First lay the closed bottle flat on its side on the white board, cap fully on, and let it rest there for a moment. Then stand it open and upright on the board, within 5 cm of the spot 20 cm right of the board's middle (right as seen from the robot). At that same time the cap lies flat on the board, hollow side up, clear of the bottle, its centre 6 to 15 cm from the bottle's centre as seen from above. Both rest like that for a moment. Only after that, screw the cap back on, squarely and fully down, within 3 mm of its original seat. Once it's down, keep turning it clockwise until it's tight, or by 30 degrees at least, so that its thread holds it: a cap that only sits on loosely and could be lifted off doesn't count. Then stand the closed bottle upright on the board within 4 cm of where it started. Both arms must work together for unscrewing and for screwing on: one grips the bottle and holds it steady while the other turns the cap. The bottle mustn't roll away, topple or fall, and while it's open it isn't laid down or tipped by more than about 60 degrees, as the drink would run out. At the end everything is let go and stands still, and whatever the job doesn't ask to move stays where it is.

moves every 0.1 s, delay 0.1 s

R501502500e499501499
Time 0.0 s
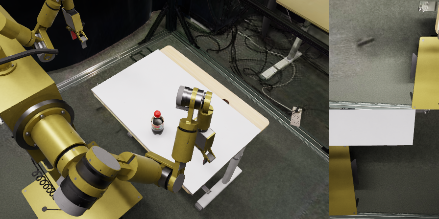C554 R536767385501600499566499425084e510737347 L391765547500600501568501427084e351736525

R502509499499502498500e498504495 L503499500
R506514499498504496500e496507492 L503499500
R509520499498505495500e494510489 L502499500
R512525498498507493500e491513485
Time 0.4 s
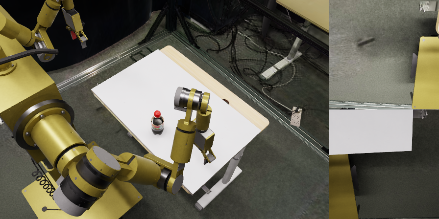C554 R538770386505600499562496421084e508739345 L391765547500600501568501427084e351736525

R514529497498508491500e489515482
R516532497498508488500e487517479
R518533496499507486500e484518476
R517534497499505486500e482518474
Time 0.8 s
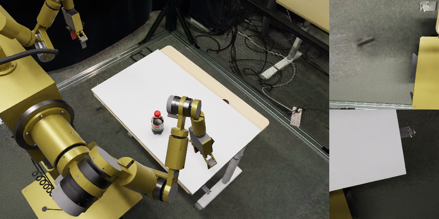C554 R546781386521598497548486414084e504745339 L391765547500600501568501427084e351736525

R517532498500504484500e481517473
R514529501501501483500e479517471
R508528504502498483500e477516469
R502522510504496483500e477514468
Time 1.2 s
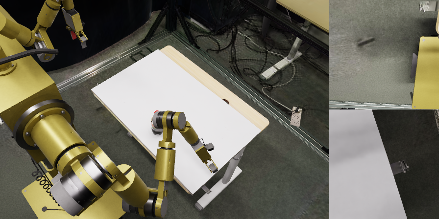C554 R555791387546589498538478410084e496752328 L391765547500600501568501427084e351736525

R493520514505493484500e475512468
R484516519505490486500e475510468
R472515525506487488500e474508468
R462510530508485489500e473506466
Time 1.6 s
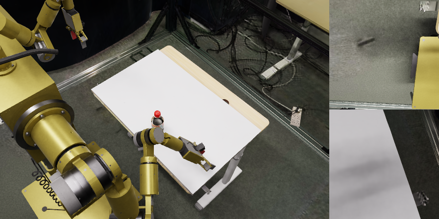C554 R553796396567573512541478411084e485757315 L391765547500600501568501427084e351736525

R450508532509483491500e473503466
R440506532509482493500e474501467
R432505529509482496500e476499469
R427501529509481498500e478497472
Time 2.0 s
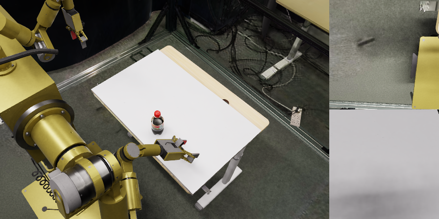C554 R534795411571559540558485420084e475759302 L391765547500600501568501427084e351736525

R424499524508482500500e479496474
R425499519507484501500e480495477
R429496516507485501500e483495479
R436496511506486502500e486494481
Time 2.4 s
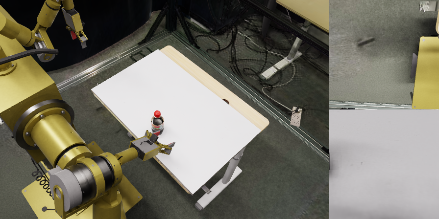C554 R505791422560549564575494434084e466757292 L391765547500600501568501427084e351736525

R447497506504489503500e489495485
R460498503503492503500e492496490
R474501501501495502500e495498494
R486504499e498499497
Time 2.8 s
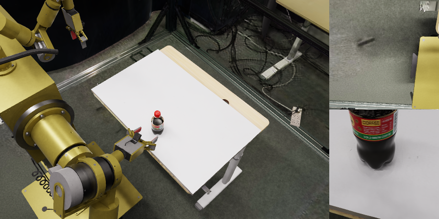C554 R487788426549545574583500445084e462756287 L391765547500600501568501427084e351736525

R492504499
R494505499
R494505498
R494505498
R496503499
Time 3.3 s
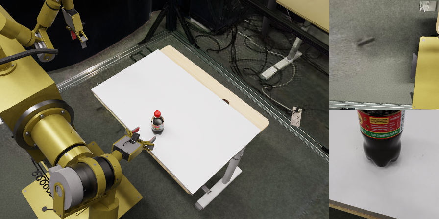C554 R485788426548546575584501446084e462756287 L391765547500600501568501427084e351736525

R498502499
R498501500
hold
hold
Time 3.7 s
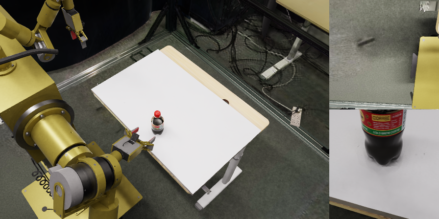C554 R484788425548546575584501446084e462756287 L391765547500600501568501427084e351736525

hold
R504501507502500498500e501502504
R513504525505500496500e501506515
R523510541507500495500e501511528
R531515547507501495500e503512534
R530516541505500497500e503510533
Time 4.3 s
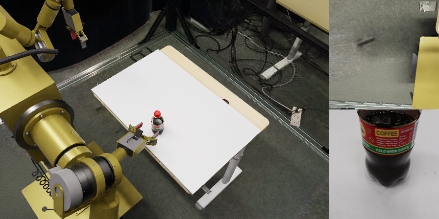C554 R490793437549538578585500447084e462758293 L391765547500600501568501427084e351736525

R520513527503500498500e502506522
R510505511e501503510
R502500502
hold
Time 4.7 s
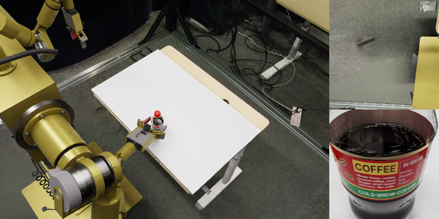C554 R498796447551533579584500446084e463761302 L391765547500600501568501427084e351736525

hold
hold
R500499501500500500460
R500499500500500500460
R500500500500500500460
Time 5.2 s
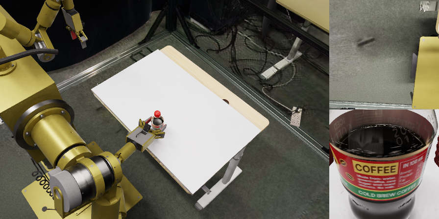C554 R498796447551533580584500446068e463761302 L391765547500600501568501427084e351736525

R500500500500500500460e485501498
R503495501498500502460e482501500
R507492501495501503460
R508489503491501507490
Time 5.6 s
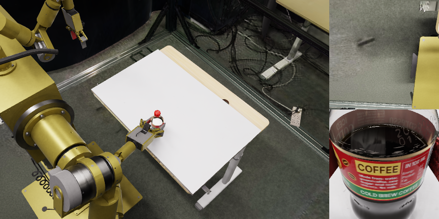C554 R498796447550536579585499447062e460761303 L391765547500600501568501427084e351736525

R507490503487501511490
R506486505487501511490e501506538
R506484507487500511490e500505547
R507487505487501512490
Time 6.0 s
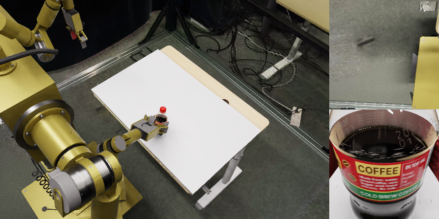C554 R501793447544560567584499445062e462763315 L391765547500600501568501427084e351736525

R508483507488502511490
R509483508488501510490
R510484506487501510490
R510485505486502511490
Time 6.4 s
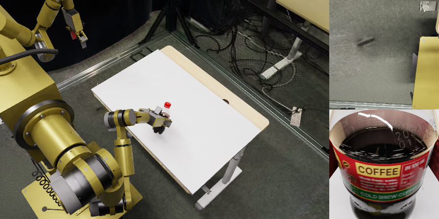C554 R503789447533580550583501444062e468760340 L391765547500600501568501427084e351736525

R509484508487502511490e536471555
R508486508488501510490e541467546
R510487506487501510490
R510487507486502511490
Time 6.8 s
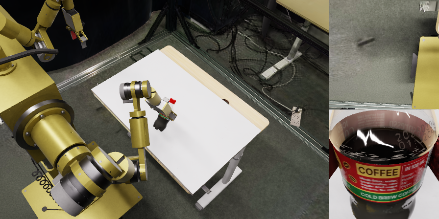C554 R507784448520593530581501442062e481748363 L391765547500600501568501427084e351736525

R507488506486501512490e529457537
R507486507487501511490e533452531
R509486507487501510490
R504492506493501507490
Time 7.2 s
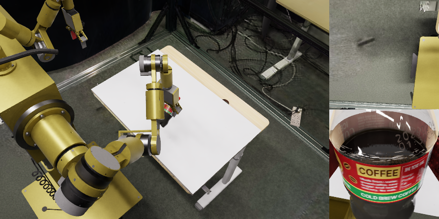C554 R510780449505600507580500440062e492731378 L391765547500600501568501427084e351736525

R499498505
R497501505
R497501505
R496501504
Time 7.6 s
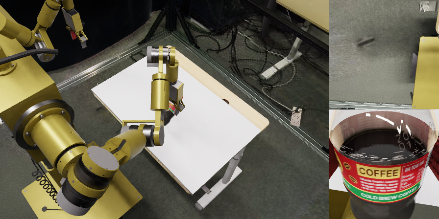C554 R511778449502600502580500439062e494724383 L391765547500600501568501427084e351736525

R498501502
R499501502
hold
hold
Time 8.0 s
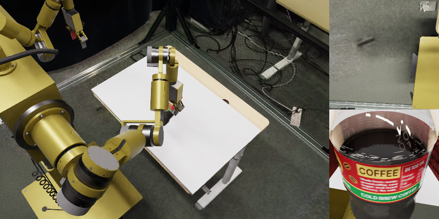C554 R511778450501600502580501440062e494724382 L391765547500600501568501427084e351736525

hold
R506512490498503502490e506502494
R519540464491510508490e522504480
R532564434485520514490e537504466
R538567417483528516490e543502456
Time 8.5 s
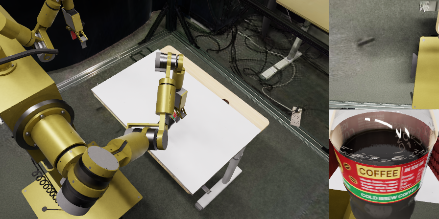C554 R514790441491599495573503432062e499725377 L391765547500600501568501427084e351736525

R534553420486529514490e538498458
R523530445491520509490e524498470
R511511477497508503490e510499487
R502501496
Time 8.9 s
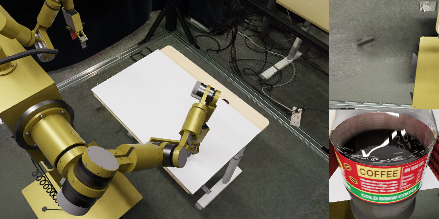C554 R527809412470594484546500411062e513725363 L391765547500600501568501427084e351736525

hold
hold
hold
hold
R500502500500500500508 L500500500500500500495
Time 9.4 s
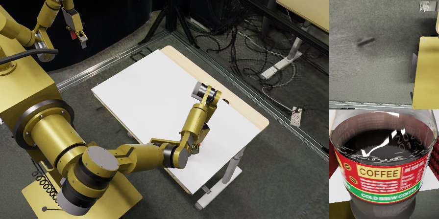C554 R527809413470594485546500411062e513725362 L391765547500600501568501427084e351736525

R500503500 L500500500500500500495
R500502500 L500500500500500500495
R500502500 L500500500500500500495
R500502500 L500500500500500500495
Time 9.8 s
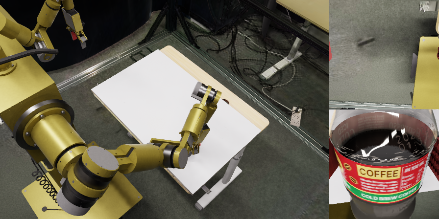C554 R527809413470594485545501411062e513725362 L391765547500600501568501427078e351736525

R500502500 L500500500500500500495e493498507
R500502500 L500500500500500500495e491497508
R500502500 L499500501500500500495
R500503500 L500500500500500500495
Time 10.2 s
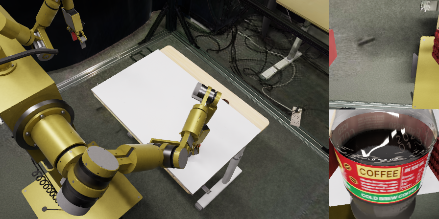C554 R527810413470594485545500411062e513725362 L391765547499600501568501427071e350735527

R500503500 L500500499500500500495
L500500499500500500495
R500500500500500500521 L500500500500500500495e491496509
R500500500500500500521 L500500500500500500495e490496510
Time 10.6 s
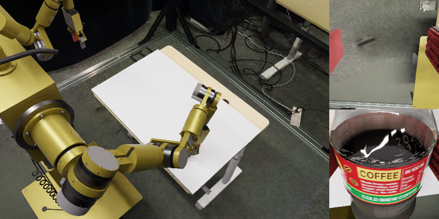C554 R527811413470594486545501411064e513725362 L391765547500600500568501427063e349735527

R500500500500500500517 L499500501500500500495
R500500500500500500505 L500500500500500500495
L500500499500500500495
L500500499500500500495
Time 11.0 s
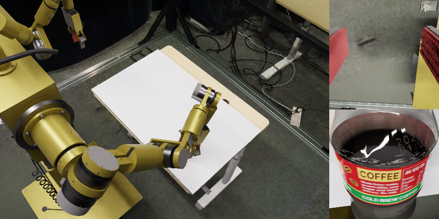C554 R527811413470594486545501411081e513725362 L391765547500600501568501427056e347734529

hold
L502502498499500500500e499499501
L508506492496500500500e500500500
L514510483492500499500e502500499
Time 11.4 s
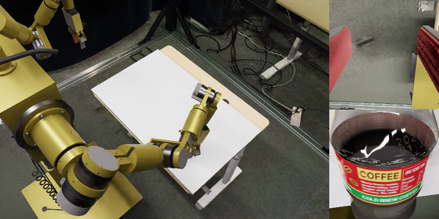C554 R527811413470594486545501411081e513725362 L392765546500600499568499426052e347734529

L520514473487499499500e503500498
L526516463483499499500e504500498
L529516453480498499500e505501497
L531513445476496499500e505501496
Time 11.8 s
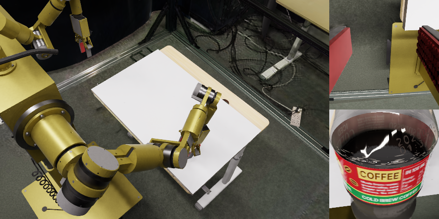C554 R527811413470594486545501411081e513725362 L402772533502598478569483429052e349734528

L534507438472494500500e506501496
L536498433469491501500e506500496
L537487432467489502500e506501496
L538477436465487504500e507500495
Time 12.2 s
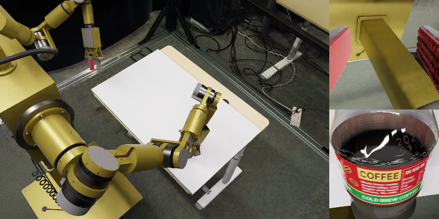C554 R527811413470594486545501411081e513725362 L418773505508579439576455452052e351734526

L540467441463486506500e507500495
L544459451462485508500e508500495
L545454465464484510500e507500496
L546452478464484511500e506500496
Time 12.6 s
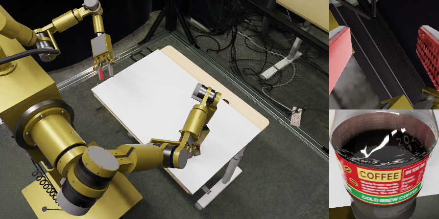C554 R527811413470594486545501411081e513725362 L437757482521536409586449500052e354735524

L546454492465484512500e506500496
L544460504468486512500e505500496
L540467512472487511500e505500496
L536474516475489511500e503501496
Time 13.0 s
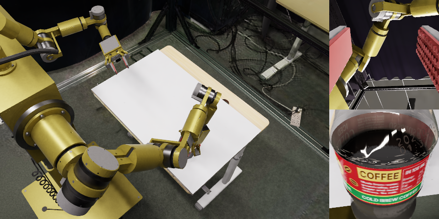C554 R527811413470594486545501411081e513725362 L457738480541493409588475541052e357734523

L528482517480491509500e504500498
L520488515485494506500e502500498
L510495509492497503500e502499499
L505497503497499502500e500500500
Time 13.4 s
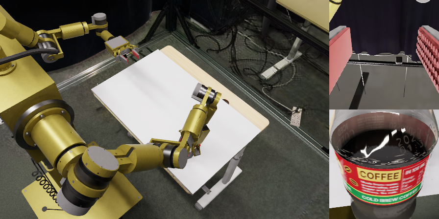C554 R527811413470594486545501411081e513725362 L469731486553475419583498555052e359734522

hold
hold
hold
hold
R500500500500500500460
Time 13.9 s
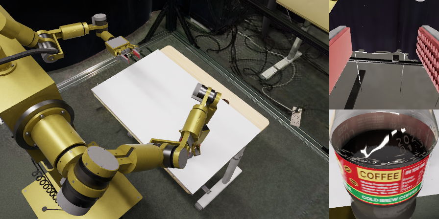C554 R527811413470594486545501411081e513725362 L469731487554475420583500556052e359734521

R500500500500500500460
R500500500500500500460
R500500500500500500460
R502494503502499499460
